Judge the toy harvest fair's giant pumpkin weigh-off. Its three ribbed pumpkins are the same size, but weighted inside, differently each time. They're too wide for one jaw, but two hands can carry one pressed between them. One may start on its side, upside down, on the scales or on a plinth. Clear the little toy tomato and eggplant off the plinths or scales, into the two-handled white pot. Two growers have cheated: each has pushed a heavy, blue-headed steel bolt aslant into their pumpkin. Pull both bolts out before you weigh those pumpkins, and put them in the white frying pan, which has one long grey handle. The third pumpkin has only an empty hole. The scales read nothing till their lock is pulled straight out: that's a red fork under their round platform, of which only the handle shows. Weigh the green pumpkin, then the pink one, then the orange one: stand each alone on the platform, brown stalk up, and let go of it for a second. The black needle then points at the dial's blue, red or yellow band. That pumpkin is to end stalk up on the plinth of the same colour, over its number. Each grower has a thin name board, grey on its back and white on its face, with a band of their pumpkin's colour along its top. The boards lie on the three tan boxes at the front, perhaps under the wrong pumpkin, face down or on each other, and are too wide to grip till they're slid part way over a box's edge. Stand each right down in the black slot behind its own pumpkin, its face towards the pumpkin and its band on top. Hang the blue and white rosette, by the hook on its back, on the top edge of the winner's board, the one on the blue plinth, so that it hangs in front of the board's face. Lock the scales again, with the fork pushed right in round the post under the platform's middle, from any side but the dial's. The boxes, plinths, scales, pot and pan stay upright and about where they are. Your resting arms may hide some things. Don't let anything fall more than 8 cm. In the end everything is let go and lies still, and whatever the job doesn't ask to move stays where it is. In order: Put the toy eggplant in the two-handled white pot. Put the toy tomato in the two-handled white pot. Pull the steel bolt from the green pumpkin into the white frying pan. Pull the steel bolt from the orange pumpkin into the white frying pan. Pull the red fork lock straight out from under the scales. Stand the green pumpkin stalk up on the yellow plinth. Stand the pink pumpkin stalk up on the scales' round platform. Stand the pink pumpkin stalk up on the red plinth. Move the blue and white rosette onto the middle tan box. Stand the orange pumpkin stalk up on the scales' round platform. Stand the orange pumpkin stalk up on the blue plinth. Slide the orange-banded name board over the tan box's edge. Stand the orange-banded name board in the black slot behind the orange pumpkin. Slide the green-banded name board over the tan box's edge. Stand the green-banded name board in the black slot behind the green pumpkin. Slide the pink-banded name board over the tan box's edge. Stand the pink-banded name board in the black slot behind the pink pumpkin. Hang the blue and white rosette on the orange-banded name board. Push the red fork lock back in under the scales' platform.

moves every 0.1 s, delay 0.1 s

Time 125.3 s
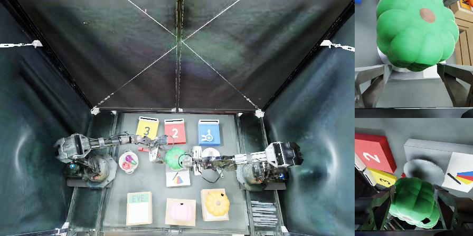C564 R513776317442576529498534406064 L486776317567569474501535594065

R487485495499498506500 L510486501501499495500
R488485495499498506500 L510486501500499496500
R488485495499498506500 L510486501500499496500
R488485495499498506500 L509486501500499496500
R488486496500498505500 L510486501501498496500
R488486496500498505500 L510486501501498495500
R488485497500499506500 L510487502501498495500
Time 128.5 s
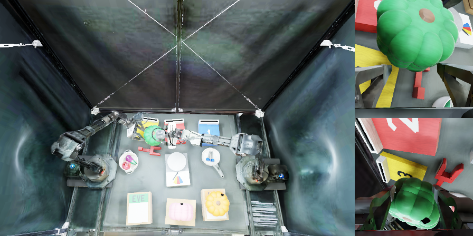C564 R478778354444578528499533406064 L451778353569568476498535594065

R460485510500499508500 L491500519500501497500
R459485509499498508500 L491501518500501497500
R458485508500498508500 L493504519501501497500
R456486506500498509500 L494506519501502497500
R458489502500498510500 L499512515500502497500
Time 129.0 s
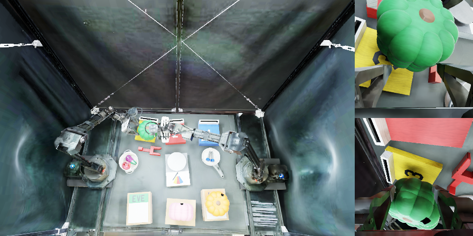C564 R468782364444578528499533406065 L442782364569569478497534594065

R459491498500498510500 L503515511500503497500
R466484491501498510500 L509509504500503497500
R470483486501497510500 L514509498500503496500
R472483482501497511500 L517510496500503496500
R473482483501497511500 L517509495500503496500
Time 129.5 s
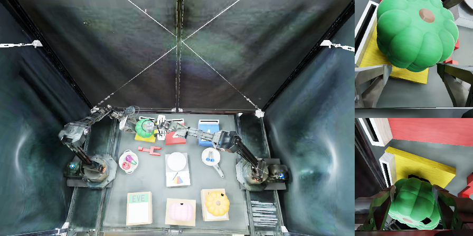C564 R463790370445579528499533406065 L436790370569569478497533594065

R473481481501497511500 L518508492499502496500
R474480480501497510500 L518507492498502497500
R474479479501497510500 L518506490498502497500
R474476479501497511500 L518503490498502496500
R474477479500497511500 L518502490498502496500
